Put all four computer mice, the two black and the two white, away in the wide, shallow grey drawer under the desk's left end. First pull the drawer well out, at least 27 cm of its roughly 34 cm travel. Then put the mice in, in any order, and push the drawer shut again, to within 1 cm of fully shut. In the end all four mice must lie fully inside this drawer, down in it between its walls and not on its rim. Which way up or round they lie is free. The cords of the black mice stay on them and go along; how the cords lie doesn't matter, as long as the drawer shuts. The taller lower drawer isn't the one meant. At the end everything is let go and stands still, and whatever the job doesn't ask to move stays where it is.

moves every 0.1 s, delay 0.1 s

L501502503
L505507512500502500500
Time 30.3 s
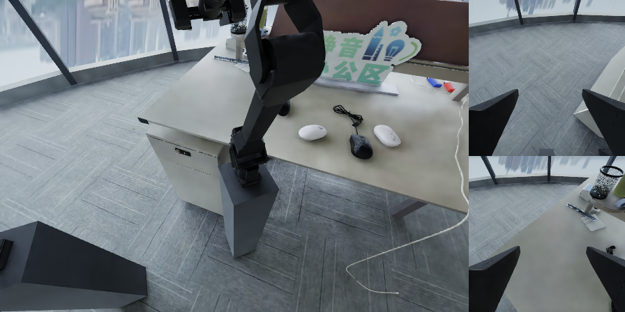C551 R478547407474563573594499535087 L333552351475567569594500534086

L511514524500505500500
L519522535499507500500
L528531544499509499500
L539539549499510499500
L550547550499512500500
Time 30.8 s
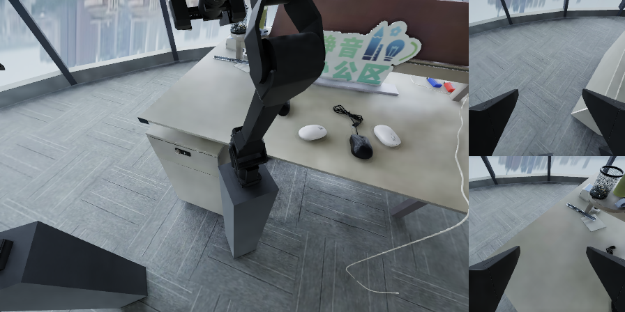C551 R478547407474563573594499535087 L343563366483568571597500524086

L561553548499513500500
L570561542499514500500
L579565532499514500500
L585569520499515500500
L587570507500515500500
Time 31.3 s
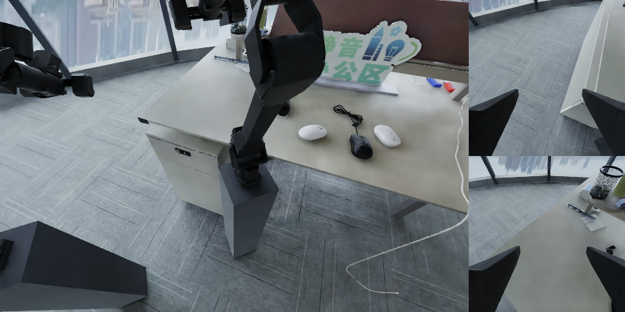C551 R478547407474563573594499535087 L377593386500570571600501500086

L585570494500514501500
L580568483500513501500
L573564474499513500500
L564558467499513500500
L553550464500511500500
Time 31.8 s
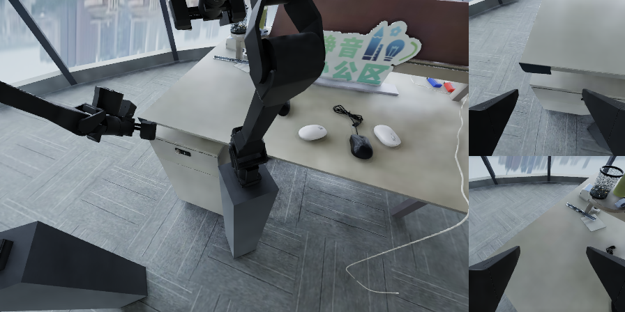C551 R478547407474563573594499535087 L416627378517571568597502475086

L543543465500510500500
L532534470500508500500
L521524477500505500500
L512514485501503500500
L504505494
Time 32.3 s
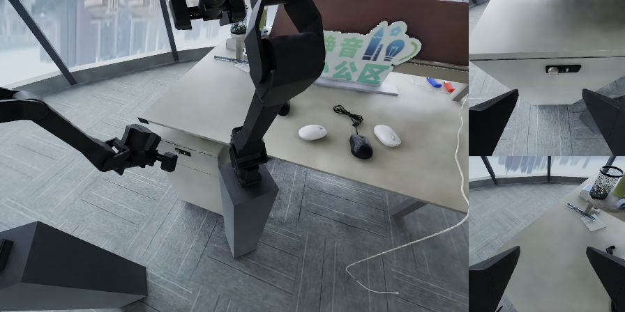C551 R478547407474563573594499535087 L433645363526571565592502461086

L501501499
hold
hold
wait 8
L503502505499500500461
L505506509499500501461
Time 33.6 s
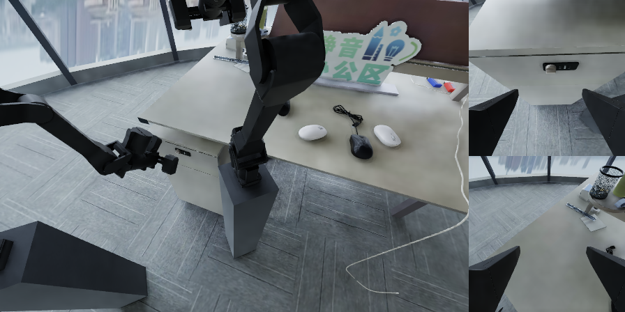C551 R478547407474563573594499535087 L433646363526571566592502461079

L507506512500500500476
L506507511
L506506510500500500509
L505506509
L505504509
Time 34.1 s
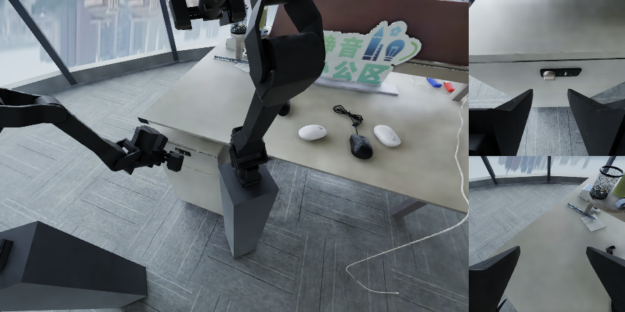C551 R478547407474563573594499535087 L436649368526571565592502461046

L505504508
L503504505
L502503505500500500492
L503503506500500500492
L503504505
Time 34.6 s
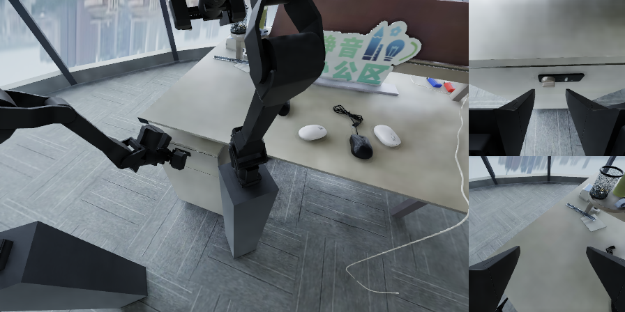C551 R478547407474563573594499535087 L438651371525571565592502461038

L503503504
L503502504
L502502504
L501502503
L501502503
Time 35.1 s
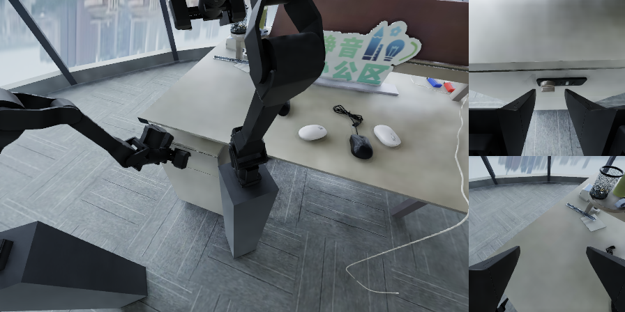C551 R478547407474563573594499535087 L439653373525571565592503461038

L502503503
L501503503
L501503503
L501502503
L501502503
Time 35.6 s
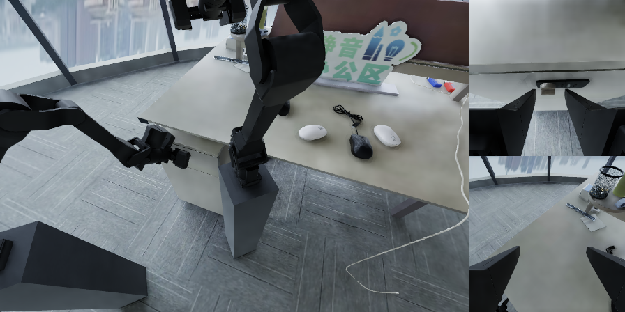C551 R478547407474563573594499535087 L440654374525571565592503461038

L501503503
L502503503
L502503503
L502502502
L501500502500499499462
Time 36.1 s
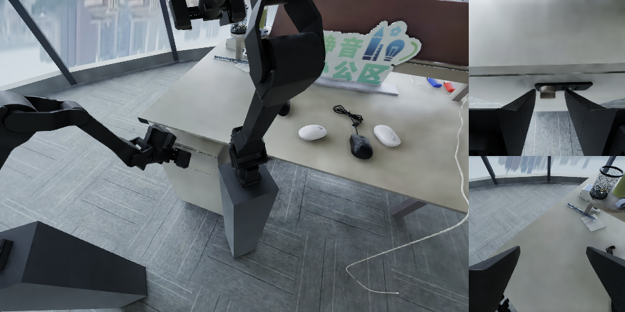C551 R478547407474563573594499535087 L440656376525571565592503461038

L500500501500499500462
L501500500500500500478
L503499499500501499484
L502500499500501499484
L502500499500501500484
